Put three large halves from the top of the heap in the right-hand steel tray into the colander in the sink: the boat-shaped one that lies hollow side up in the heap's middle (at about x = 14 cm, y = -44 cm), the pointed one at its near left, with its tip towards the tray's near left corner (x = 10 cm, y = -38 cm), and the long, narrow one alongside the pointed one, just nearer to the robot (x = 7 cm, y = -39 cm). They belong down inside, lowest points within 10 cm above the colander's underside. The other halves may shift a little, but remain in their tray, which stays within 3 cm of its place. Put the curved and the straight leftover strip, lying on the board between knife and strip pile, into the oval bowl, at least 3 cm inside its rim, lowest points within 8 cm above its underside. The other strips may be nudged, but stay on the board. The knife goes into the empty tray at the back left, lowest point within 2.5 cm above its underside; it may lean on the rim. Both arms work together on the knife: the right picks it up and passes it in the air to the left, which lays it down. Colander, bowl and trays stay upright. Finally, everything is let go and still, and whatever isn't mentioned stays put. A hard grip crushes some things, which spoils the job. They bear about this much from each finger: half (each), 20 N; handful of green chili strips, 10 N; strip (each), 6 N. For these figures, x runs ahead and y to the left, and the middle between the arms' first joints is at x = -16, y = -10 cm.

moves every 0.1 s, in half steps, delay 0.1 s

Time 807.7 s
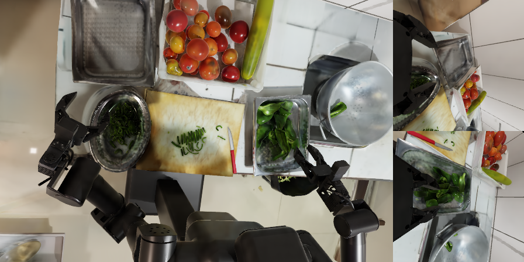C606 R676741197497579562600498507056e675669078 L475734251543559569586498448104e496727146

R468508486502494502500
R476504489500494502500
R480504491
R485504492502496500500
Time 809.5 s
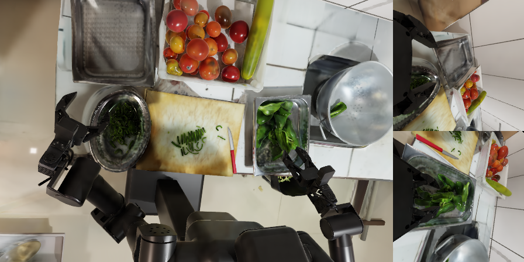C606 R667750193490577563599500516056e671668074 L475734251543559569586498448104e496727146

R500528500
R502534500
R500532500
R500518502500498500495
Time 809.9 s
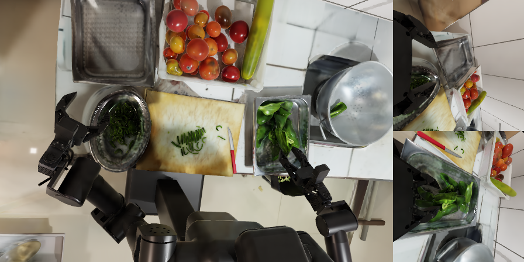C606 R667755193489577563599500517056e672669075 L475734251543559569586498448104e496727146

R500506500500498500495
R500500502500500500490
R502502500500500500490
R500502500500500500490
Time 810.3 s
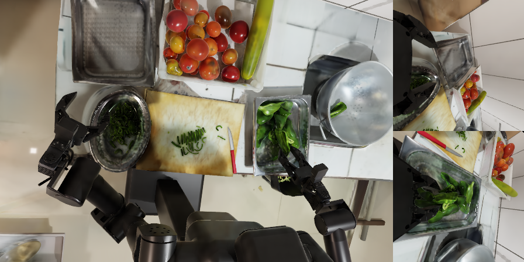C606 R667756193489576564599500517046e672669076 L475734251543559569586498448104e496727146

R500502498500500500490
R498502498500500500490
R498502498500500500490
R500502498498500500490
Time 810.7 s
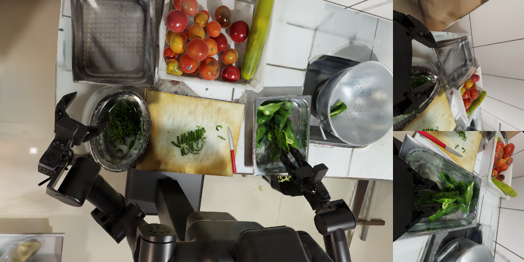C606 R667756193489576564599499517035e672669076 L475734251543559569586498448104e496727146

R500502498498500500490
R502502498500500500490
R502502498500500500490
R502502498500500500490
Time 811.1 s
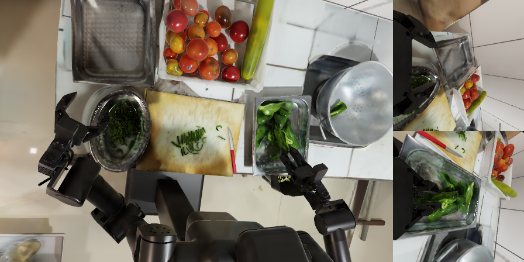C606 R667756193489576564598500517030e672669076 L475734251543559569586498448104e496727146

R502502498498500500490
R502502498498500500495
R502502498500500500495
R498472498500500498495
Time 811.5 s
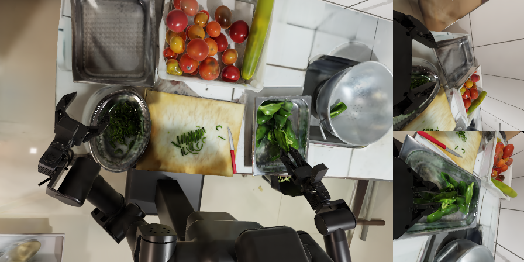C606 R667756193489576564598500518029e672668075 L475734251543559569586498448104e496727146

R492442497500502500505
R493404505e477490479
R497384510e477492481
R504420516505498495500
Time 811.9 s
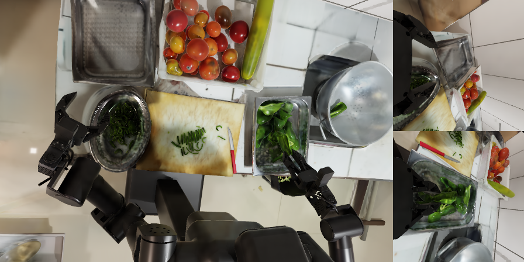C606 R665745191488578562599502516029e670667073 L475734251543559569586498448104e496727146

R506462515505498495500
R499488510
R497490510
R497490508
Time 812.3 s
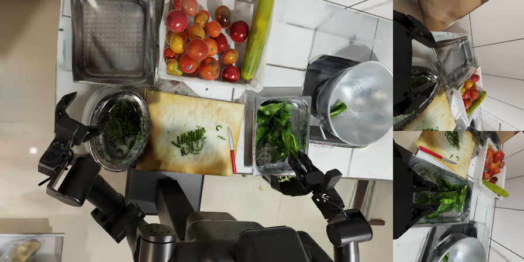C606 R666739192489577562599501516029e668666072 L475734251543559569586498448104e496727146

R497490508
R497492508
R499494504
R498496502
hold
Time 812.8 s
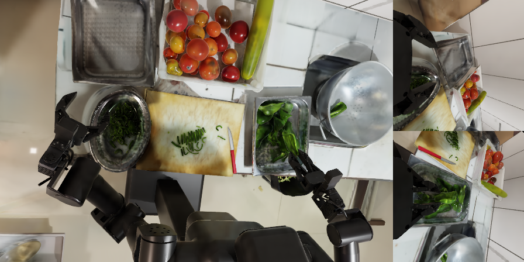C606 R665738193489577563599500517029e669667072 L475734251543559569586498448104e496727146

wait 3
R530494510500510500500
R557490518500522502500
R576486525500526500500
R547490517500514500500
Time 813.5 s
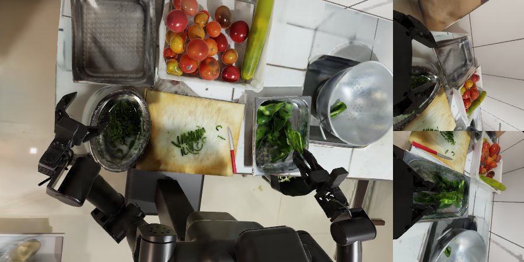C606 R672737195494577564600502507029e670669074 L475734251543559569586498448104e496727146

R547488517500514500500
R557488518498522502500
R574482526498526500500
R547488517500514500500
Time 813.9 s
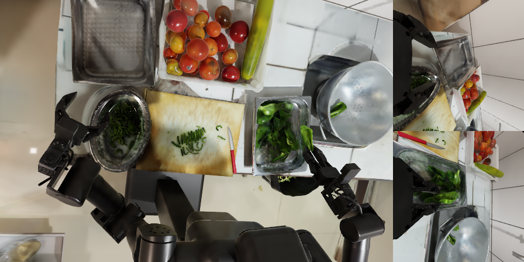C606 R683734198502578563600503493029e674672078 L475734251543559569586498448104e496727146

R547488517500514500500
R559490518498522502500
R574484526500524502500
R545490516500514502500e516512524
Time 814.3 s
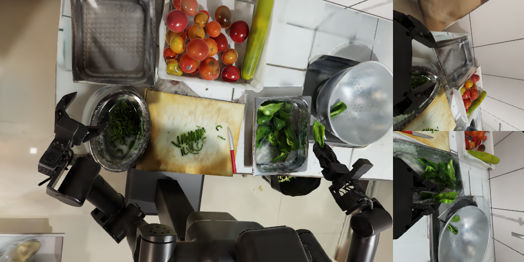C606 R694732201510578562598504479029e678673083 L475734251543559569586498448104e496727146

R545492518500514500500e518510526
R556492524498520502500
R569490530498524502500
R568494535498524502500
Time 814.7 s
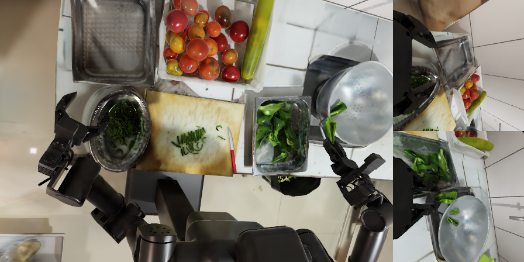C606 R707730206518579559593505464029e684674090 L475734251543559569586498448104e496727146

R566498537498524502500
R564498537498524502500
R560502540498522502500
R559506544498520502500
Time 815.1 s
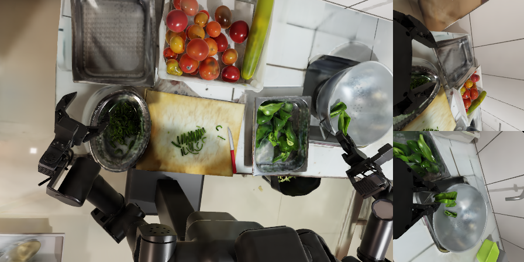C606 R718729212526579555586506450029e689671097 L475734251543559569586498448104e496727146

R559508546498520502500
R539504529498514502500
R535510529498512502500
R546518538498516502500
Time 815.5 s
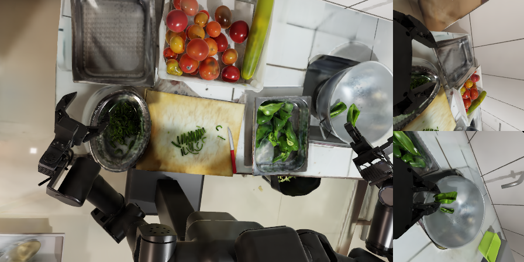C606 R728730220531580551579508439029e694667107 L475734251543559569586498448104e496727146

R555520545498518500500
R550530541498516500500
R548540539496512501500
R541542530496510501500
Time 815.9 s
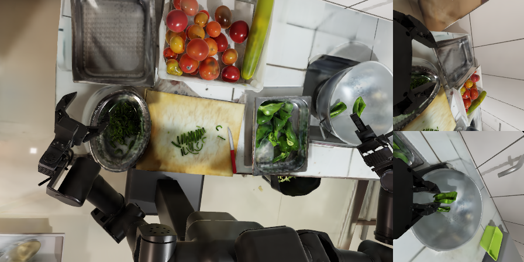C606 R739735230536581547570510430029e699660120 L475734251543559569586498448104e496727146

R538550525496508499500
R534562523496506499500
R531564520496504499500
R528568514
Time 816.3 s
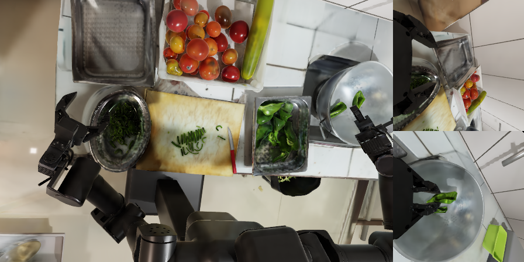C606 R745743236538581545567510426028e700655132 L475734251543559569586498448104e496727146

R526574510
R523580509
R516556502
R516556502
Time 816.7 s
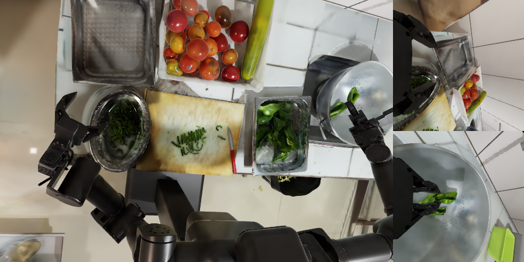C606 R749756240538581545566510426028e699653146 L475734251543559569586498448104e496727146

R520562511
R518570512
R515552506
R513544504
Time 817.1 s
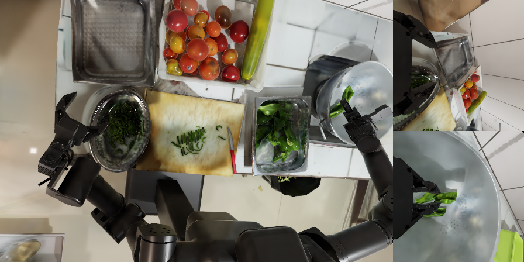C606 R753767243538581544566509426028e696657157 L475734251543559569586498448104e496727146

R511540508
R509538509
R509530505
R507524503
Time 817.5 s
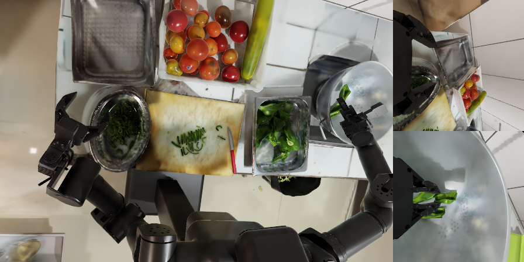C606 R755774245538581544567509426028e692664164 L475734251543559569586498448104e496727146

R505520503
R501518504
R500516502
R500514502
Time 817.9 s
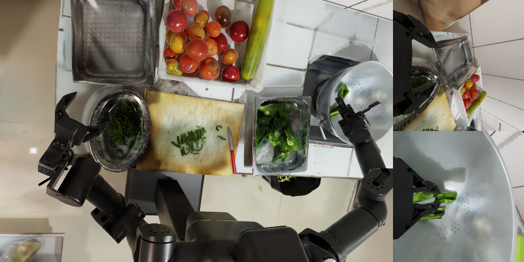C606 R756777245539581544566509426028e690668167 L475734251543559569586498448104e496727146

R503512504
R501512504
R500510502
R498506500498500500520
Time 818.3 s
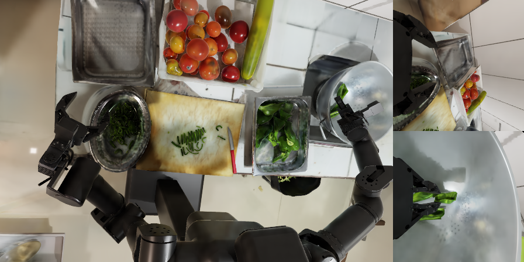C606 R757779246539581544567508426028e688670168 L475734251543559569586498448104e496727146

R498502502500500500521
R498500502500500500516
R498500502500500500506
hold
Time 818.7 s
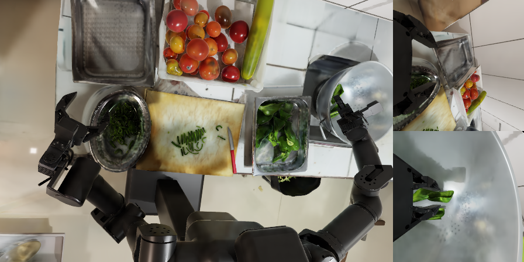C606 R757779246539581544566508426047e689670168 L475734251543559569586498448104e496727146

hold
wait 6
R487458480
R474416459
R472386458
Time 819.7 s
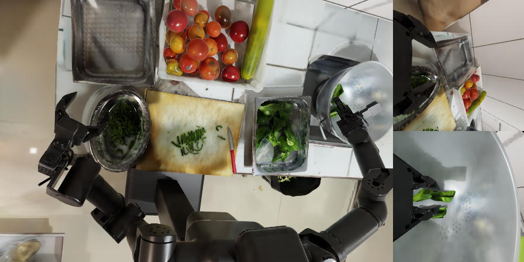C606 R755776242539582542567506426048e691666163 L475734251543559569586498448104e496727146

R465384467507500503500
R463386465505500503500
R463388465505500503500
R457398470503496506500
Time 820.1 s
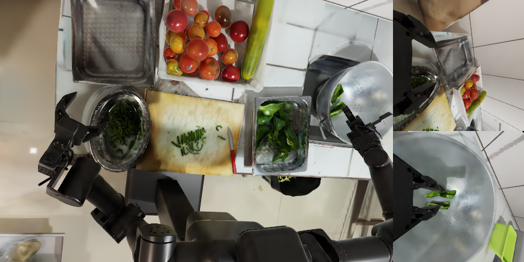C606 R749755231539583540567504426048e700654138 L475734251543559569586498448104e496727146

R454408472501494506500
R452430473497490505500
R449448471493486505500
R465468479492488503500
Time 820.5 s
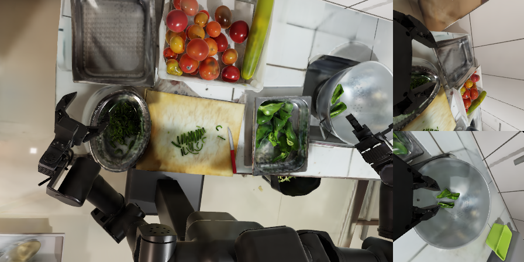C606 R738740222533586538572503431048e699660121 L475734251543559569586498448104e496727146

R461480481488486504500
R445490470481482507500
R456492478486484504500
R457492480486484504500
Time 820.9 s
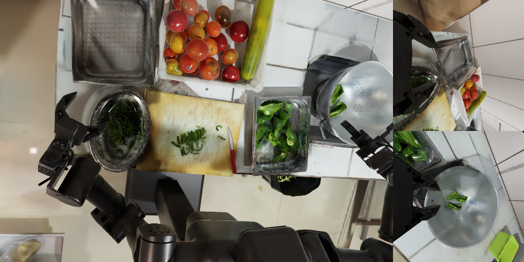C606 R730737218527591533578499438048e699660120 L475734251543559569586498448104e496727146

R445498470479480505500
R454498478482484505500
R451500481486486504500
R440502474484484504500
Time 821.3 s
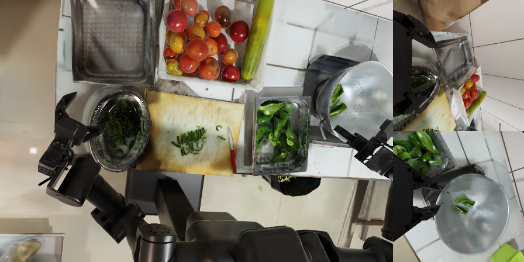C606 R720737213520595524585495447048e699658122 L475734251543559569586498448104e496727146

R442502476484484504500
R441504480486486504495
R434506479486486504495
R430508478484484504491
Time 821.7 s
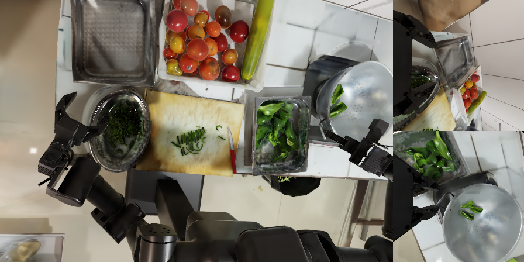C606 R706737208514598515591493458045e700657124 L475734251543559569586498448104e496727146

R430510480484486502493
R428512480486488502495
R426514480488488504500
R451510485492492503500
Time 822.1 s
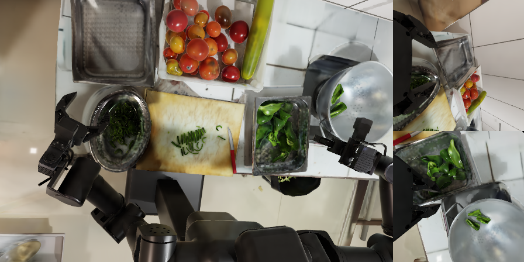C606 R692738204511599507594492467038e700655127 L475734251543559569586498448104e496727146

R451508485492492501500
R439510483488490502500
R424512481486488504500
R452510487490492503500
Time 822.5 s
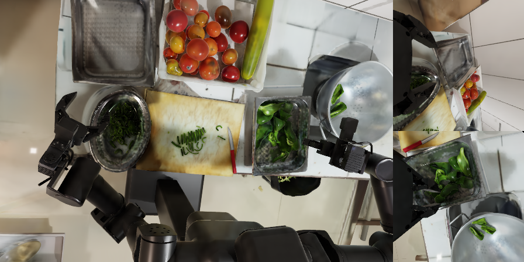C606 R680739201509600501596491474038e700654130 L475734251543559569586498448104e496727146

R451510485492492503500
R437510483490490503500
R426512478486488504500
R451508485490492501500
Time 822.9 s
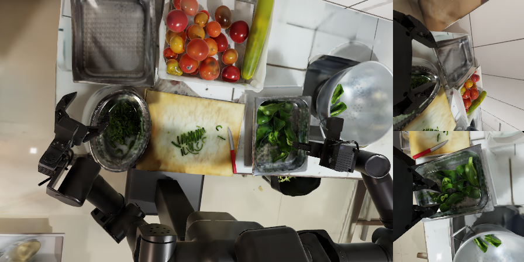C606 R670741199507600496598492479038e700652135 L475734251543559569586498448104e496727146

R451508485492492501500
R437510481490490501500
R426512478486488504500e490470558
R451510483490492501500e490474544
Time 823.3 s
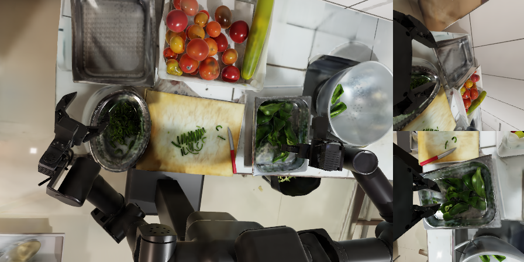C606 R658742196506599490599493486038e699649143 L475734251543559569586498448104e496727146

R458506486492492499500
R439506483490490503500
R428510480488488504500
R452508487492492501500
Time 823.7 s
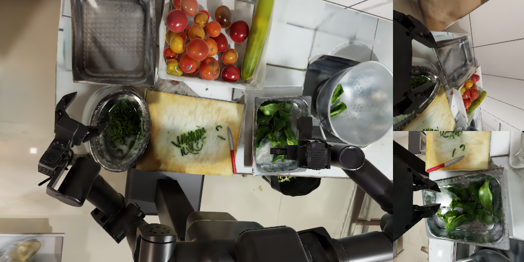C606 R647743193505598483600494493038e697644153 L475734251543559569586498448104e496727146

R450508487490490501500
R437510485488490504500
R429510484488488504500
R452508487492492501500
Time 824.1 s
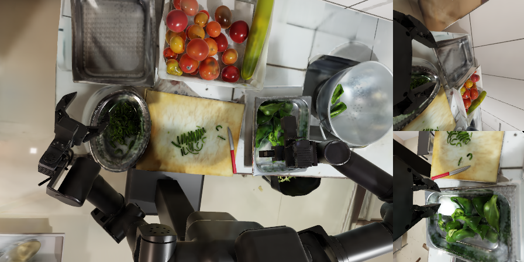C606 R635745190504597476600496500038e692642165 L475734251543559569586498448104e496727146

R452512489494492501500
R440518489492492503500
R431520486490490503500e451500568
R452516491492494501500e463500550
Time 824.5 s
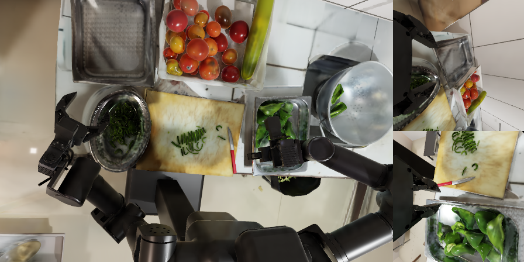C606 R621748188504596471600498507038e684642176 L475734251543559569586498448104e496727146

R465514493494494501500
R465514495496496501500
R465514497496496501500
R471512498496498501500
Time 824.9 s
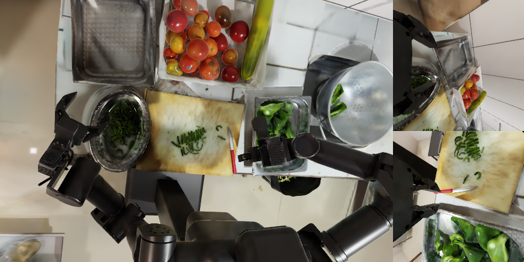C606 R614750187505594467599499510038e678643184 L475734251543559569586498448104e496727146

R477510497496498503500
R482508499
R486506498
R488506498498498500500e497520507
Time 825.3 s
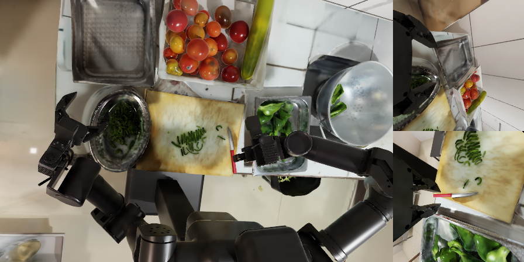C606 R611752186504594466599500512038e675645187 L475734251543559569586498448104e496727146

R488506498e497522505
R486506498
R488504500
R492504499
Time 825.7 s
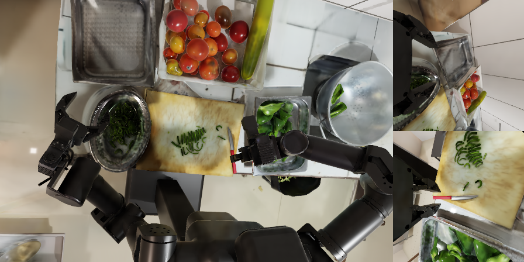C606 R609752186505594465599500513038e674647188 L475734251543559569586498448104e496727146

R496502499
Re502512500
Re502510500
hold
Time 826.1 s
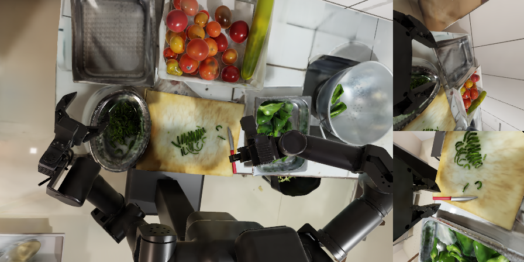C606 R608753186505594465599500513038e674648189 L475734251543559569586498448104e496727146

hold
hold
hold
R502524502
R502548502
